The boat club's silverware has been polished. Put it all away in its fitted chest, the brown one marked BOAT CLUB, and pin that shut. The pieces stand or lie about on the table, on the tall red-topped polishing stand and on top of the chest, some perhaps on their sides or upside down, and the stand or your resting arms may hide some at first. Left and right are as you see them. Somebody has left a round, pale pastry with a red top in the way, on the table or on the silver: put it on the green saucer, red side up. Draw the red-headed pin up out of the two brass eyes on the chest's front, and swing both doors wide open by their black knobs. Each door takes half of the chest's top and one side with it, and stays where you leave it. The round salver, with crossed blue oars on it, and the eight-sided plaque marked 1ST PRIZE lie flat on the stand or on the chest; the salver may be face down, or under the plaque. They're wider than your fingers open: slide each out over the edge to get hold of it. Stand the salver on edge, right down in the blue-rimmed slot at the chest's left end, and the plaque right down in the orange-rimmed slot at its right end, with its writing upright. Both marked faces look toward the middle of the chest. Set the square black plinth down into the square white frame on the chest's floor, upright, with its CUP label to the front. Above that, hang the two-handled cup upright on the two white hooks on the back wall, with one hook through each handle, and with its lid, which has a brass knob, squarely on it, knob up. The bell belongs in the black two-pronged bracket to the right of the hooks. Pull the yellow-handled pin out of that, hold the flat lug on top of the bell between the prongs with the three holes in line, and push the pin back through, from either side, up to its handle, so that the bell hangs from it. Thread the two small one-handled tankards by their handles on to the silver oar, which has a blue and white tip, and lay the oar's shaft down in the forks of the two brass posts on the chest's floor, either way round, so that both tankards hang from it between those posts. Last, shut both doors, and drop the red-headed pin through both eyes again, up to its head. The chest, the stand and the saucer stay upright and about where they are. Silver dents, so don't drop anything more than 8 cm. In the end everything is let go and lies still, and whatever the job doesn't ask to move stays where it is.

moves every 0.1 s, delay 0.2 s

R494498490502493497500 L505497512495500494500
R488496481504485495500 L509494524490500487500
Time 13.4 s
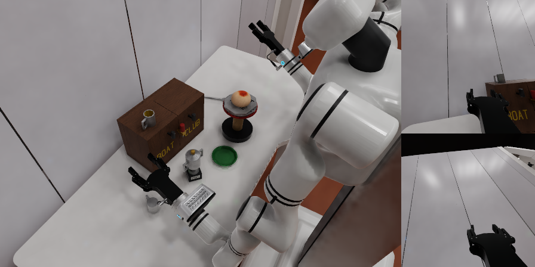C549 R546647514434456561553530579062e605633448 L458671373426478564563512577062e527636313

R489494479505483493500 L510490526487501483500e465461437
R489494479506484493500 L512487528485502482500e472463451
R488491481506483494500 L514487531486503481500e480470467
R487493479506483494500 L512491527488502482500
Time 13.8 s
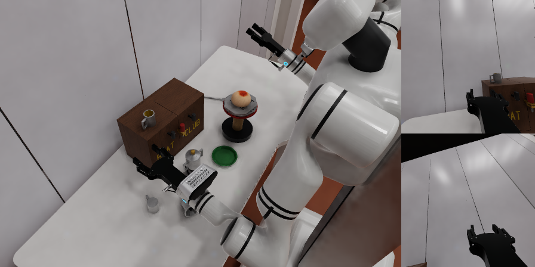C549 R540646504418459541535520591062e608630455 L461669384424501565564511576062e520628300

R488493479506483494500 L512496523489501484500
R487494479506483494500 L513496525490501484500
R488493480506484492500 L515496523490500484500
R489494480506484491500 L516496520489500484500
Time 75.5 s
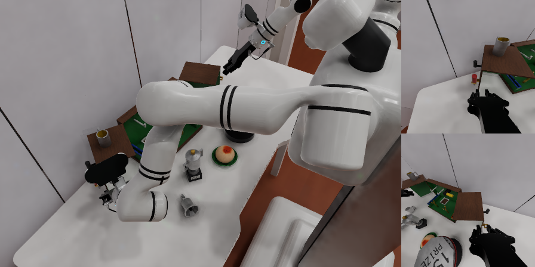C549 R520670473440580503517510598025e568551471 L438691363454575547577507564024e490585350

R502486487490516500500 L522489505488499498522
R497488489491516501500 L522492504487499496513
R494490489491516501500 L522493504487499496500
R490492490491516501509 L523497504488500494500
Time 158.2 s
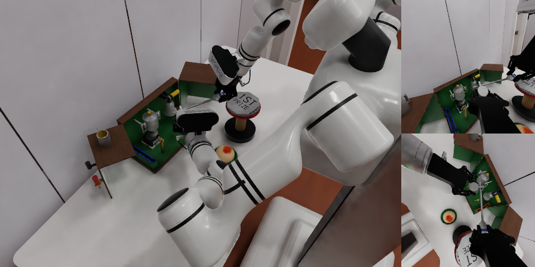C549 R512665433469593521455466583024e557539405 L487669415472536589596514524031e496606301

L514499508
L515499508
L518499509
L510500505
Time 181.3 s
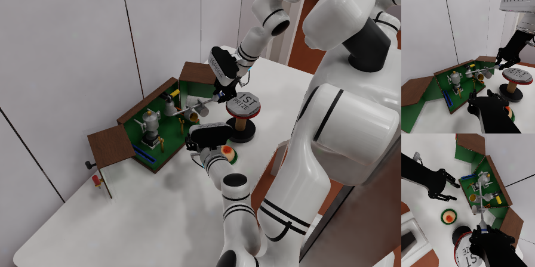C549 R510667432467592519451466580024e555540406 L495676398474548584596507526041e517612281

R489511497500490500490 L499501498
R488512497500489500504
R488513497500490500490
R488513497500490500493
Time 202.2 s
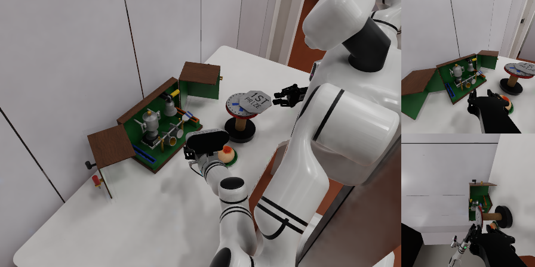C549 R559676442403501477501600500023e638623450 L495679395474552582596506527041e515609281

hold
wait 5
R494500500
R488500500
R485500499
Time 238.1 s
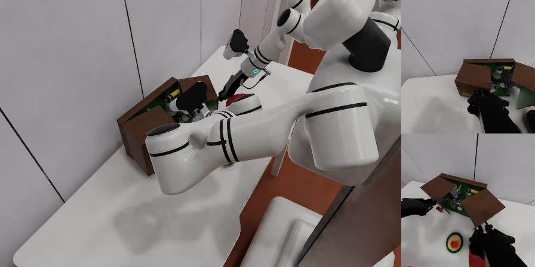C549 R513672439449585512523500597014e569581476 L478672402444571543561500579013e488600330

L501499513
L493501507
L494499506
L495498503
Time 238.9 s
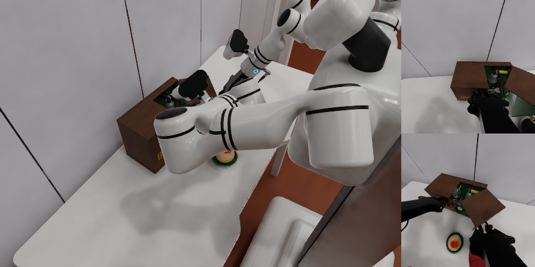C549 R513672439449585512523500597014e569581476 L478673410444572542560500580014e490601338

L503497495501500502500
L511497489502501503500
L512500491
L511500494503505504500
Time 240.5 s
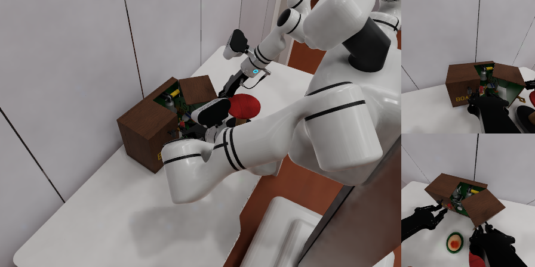C549 R513672439449585512523500597014e569581476 L487675409445550567577500564024e493610328

hold
hold
hold
L496505506
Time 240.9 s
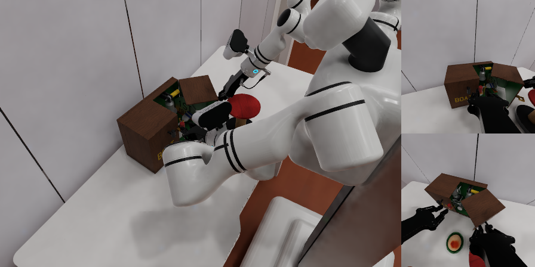C549 R513672439449585512523500597014e569581476 L487675409445549568578500563024e493611328

L491510512
L491509514
L493507512
L497503507500500500484
L500500502500500500484
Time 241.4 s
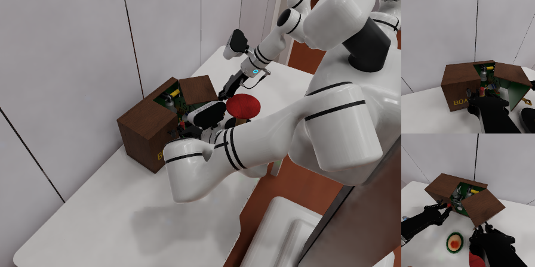C549 R513672439449585512523500597014e569581476 L484679413445549567578500563024e493611330

L500500500500500500491
L499499500500500500494
L499499500500500500494
L499499500500500500494
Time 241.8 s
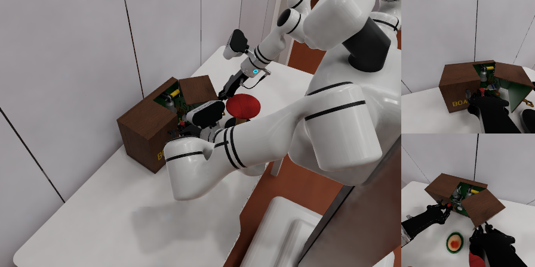C549 R513672439449585512523500597014e569581476 L483679414445550567578500563015e493610330

L500489501
L500479501
L498475500
L498475500
L497484487
L494494476
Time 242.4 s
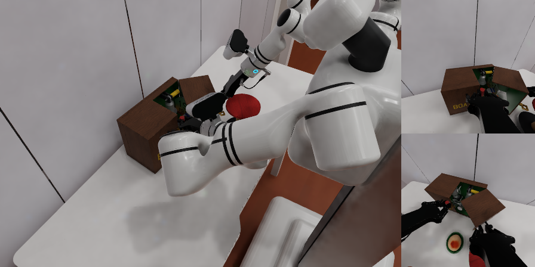C549 R513672439449585512523500597014e569581476 L484670414446550568578499563015e491606329

L492499474
L495498486
L497498489
L498498488
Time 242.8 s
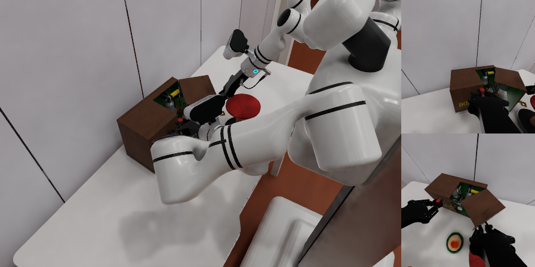C549 R513672439449585512523500597014e569581476 L483668406445550568578500563015e489603324

L496499486
L497499489
L497499491
L498500492
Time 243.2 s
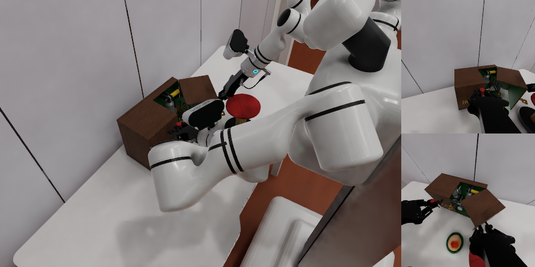C549 R513672439449585512523500597014e569581476 L482668402445549568578500563015e489602320

L499500492
L499500493
L499499494
L499500496
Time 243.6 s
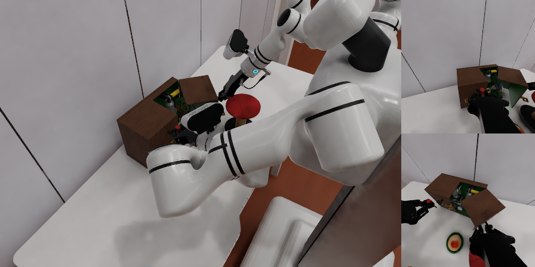C549 R513672439449585512523500597014e569581476 L482667399445549568578500563015e489601318

hold
hold
hold
R490500489500503501500
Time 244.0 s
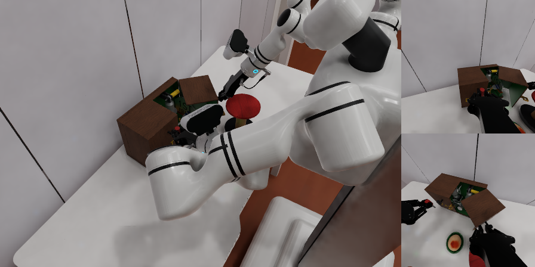C549 R513672439449585512523500597014e567582475 L481667398445549568578500563015e489600317

R481499477501505501500
R484499477501503500500
R484501479500503500500
R479502479500505499500
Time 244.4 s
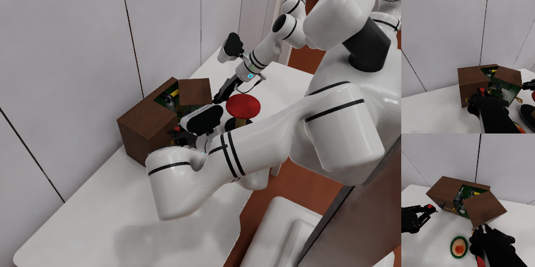C549 R508671433448584515527500596014e561584469 L481667398445549568578500563015e489600316

R483501482500503499500
R481501484500503499500
R476503484500505499500
R480501487500503500500
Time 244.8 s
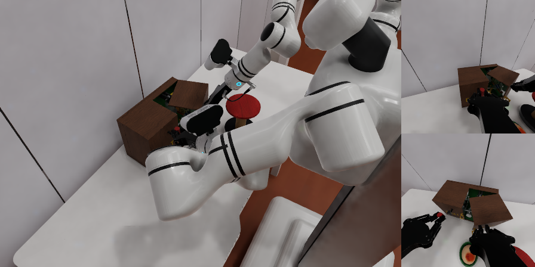C549 R499671426450585518534500594014e554585459 L481667398445549567578500563015e489600316

R480501487500503500500
R474502486500506499500
R483501489501503499500
R494502496
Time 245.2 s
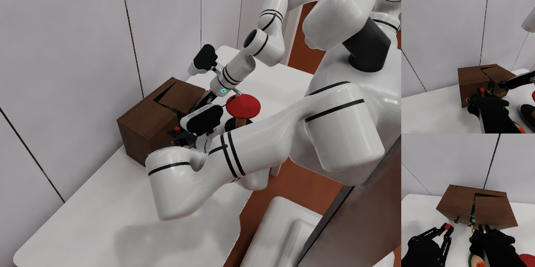C549 R488671420451585521541500591014e549586451 L481667398445549567578500563015e489600316

R496503503
R497502504
R499501505
R499501506
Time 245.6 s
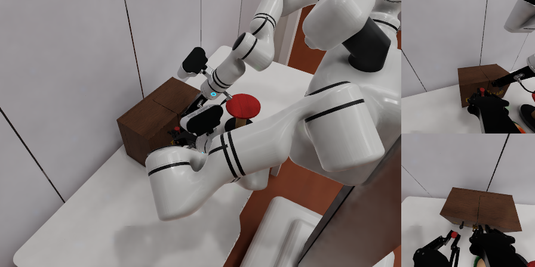C549 R485671418451585521540500592014e547586447 L481667398445549567578500563015e489600316

R499501506
R499501506
R499500506
R509500501
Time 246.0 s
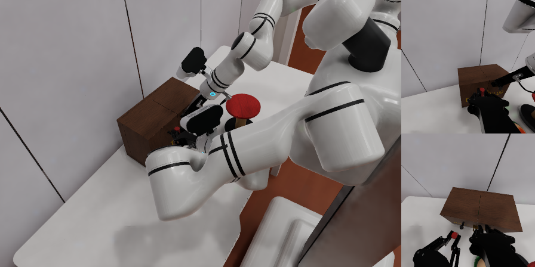C549 R485672418452585521540500592014e547586447 L481667398445549567578500563015e489600316

R519500495
R530501500 L502501510
R535501509 L503501519
R525501513 L504500518
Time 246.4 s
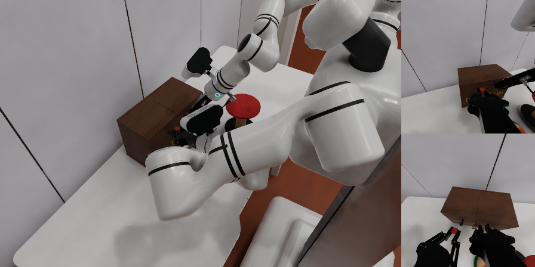C549 R491671416451584521540501592014e548586448 L481668399445550567577500563015e489601318

R520500513 L503501514
R521500512 L502501514
R521501513 L503500514
R517501510 L503500511
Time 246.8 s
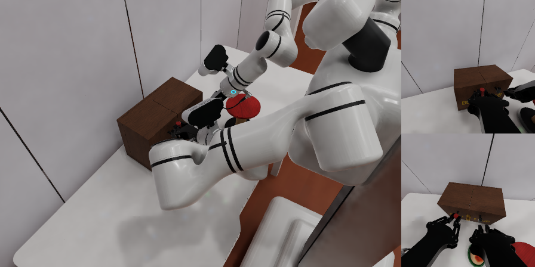C549 R501670421451584521540500592014e550586453 L482668405445550567578500563015e489603323

R511502508 L502500507
R506502505 L502500508
R504502503 L501500509
R504502503 L502500509
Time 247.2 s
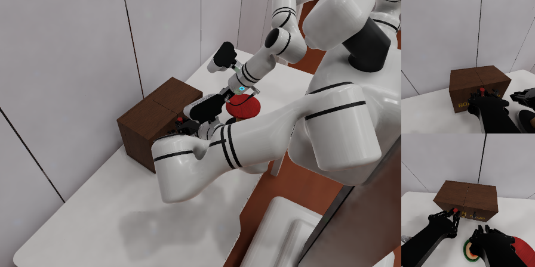C549 R504670423451584521540500592014e551586456 L483669409445550567578500563015e489604326

R503502503 L502500508
R503502503 L502500508
R503502502 L502500508
R502501501 L502500507
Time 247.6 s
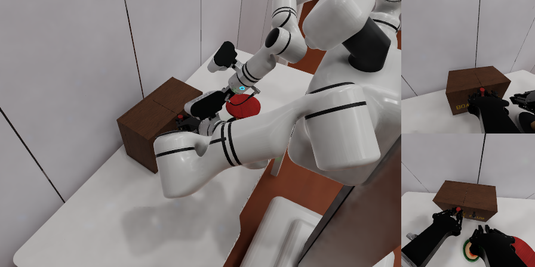C549 R505670423451585522540500592014e551586456 L483669412445549567577500563015e490605329

L502500505
L502500502
hold
hold
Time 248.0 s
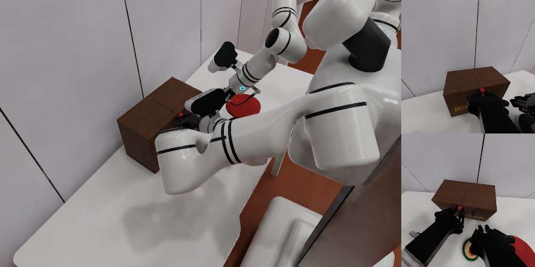C549 R505670424452585522540499591014e552586456 L483669413445550567577500563015e490605330

hold
L500502502
L500504502
L501505501
L501505501
L501505500
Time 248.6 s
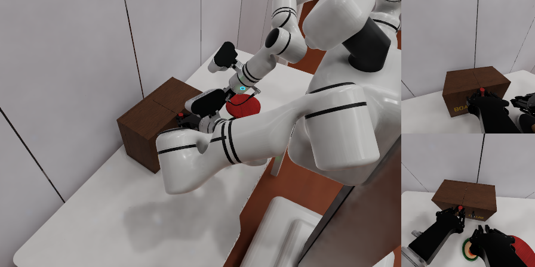C549 R505670424452585522540499591014e552586456 L483670414445549567578500563015e490606330

L501505500
L501507500
L501507501
L500505500
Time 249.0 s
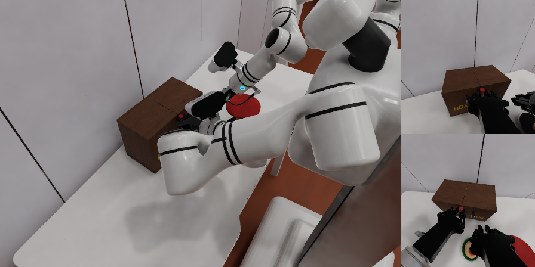C549 R505670424452585522540499591014e552586456 L483672414445549568578500563015e491607330

L499505500
L499506500
L500505500
L500505500
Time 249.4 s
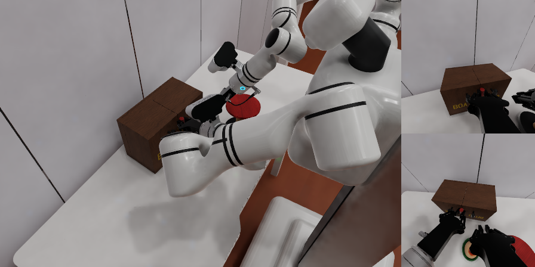C549 R505670424452585522540499591014e552586456 L483675414445550567578500563015e492608330

L500506501
L499504500
L499504500
L500506500
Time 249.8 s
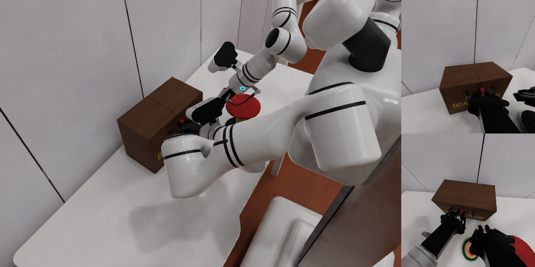C549 R505670424452585522540499591014e552586456 L483677414445550567578500563015e493609330

L500505500
hold
hold
hold
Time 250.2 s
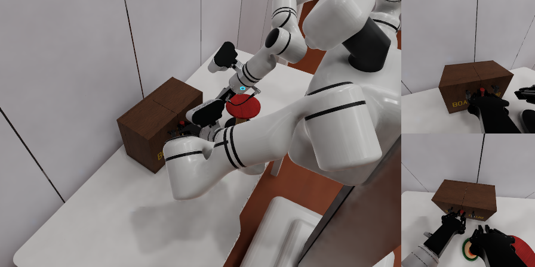C549 R505670424452585522540499591014e552586456 L483679414445550567578500563015e493610330

hold
R504498504500501500526 L499500501500500500514
R508495507500501500526 L499500500500500500514
R510494509500500500516 L507492491500500500510
R509495508 L514487483
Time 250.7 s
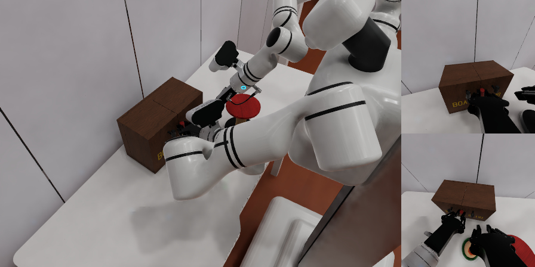C549 R507669425452585522541499591037e552586457 L483679414445550567578500563026e493610330

R506496507 L511489483
R504497505 L507491485
R504498504 L507492488
R504499504 L506494490
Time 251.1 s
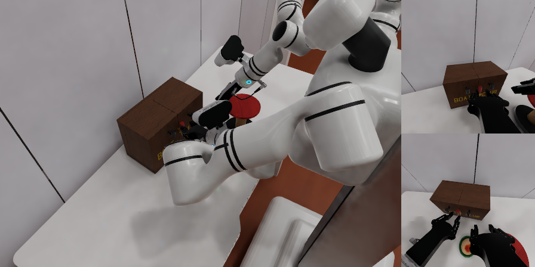C549 R509667427451585522540499592040e554584460 L489674408446549568578500563028e493611327

R503499503 L505495491
R502499503 L503495492
R502499502 L503496494
R502499502 L503497495
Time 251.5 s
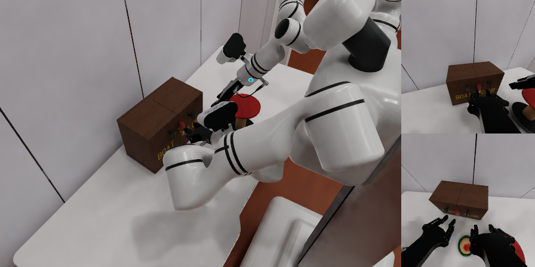C549 R510667428451585522540499591040e554584461 L491671405445550568578500563028e493611326

R502500502 L503497495
R502500502 L504497495
R502500502 L503498495
L501499497
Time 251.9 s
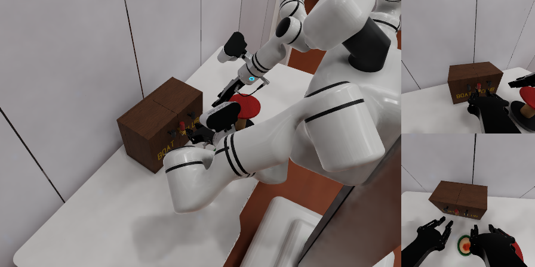C549 R511666429451585522540500591040e554583461 L492670403445549568578500563028e494612325

hold
hold
hold
hold
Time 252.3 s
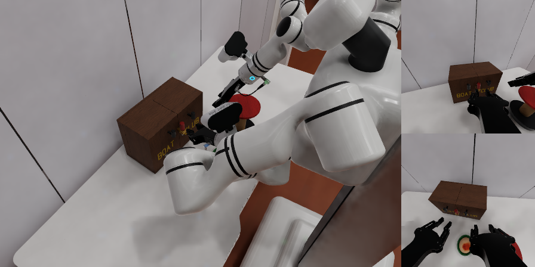C549 R511666429452585522540500591040e555583462 L493670403445549568578500563028e494612324

hold
hold
hold
hold
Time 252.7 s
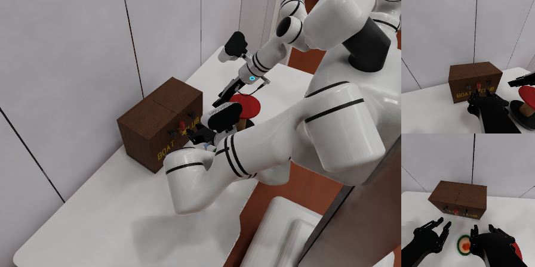C549 R511666429452585522541500591040e555583462 L493670402445549568578500563028e494612324

hold
hold
hold
hold
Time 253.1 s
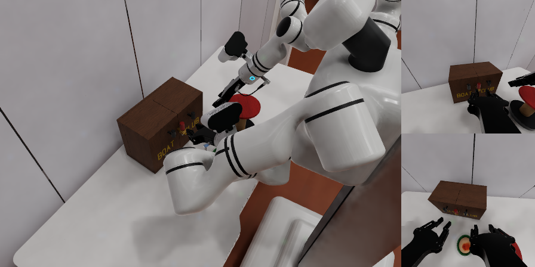C549 R511666429452585522541499591040e555583462 L493670402445550567578500563028e494612324

hold
hold
hold
hold
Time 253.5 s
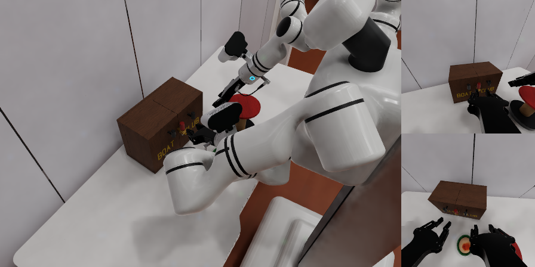C549 R511666429452585522541499591040e555583462 L493670402445550567578500563028e494612324

done
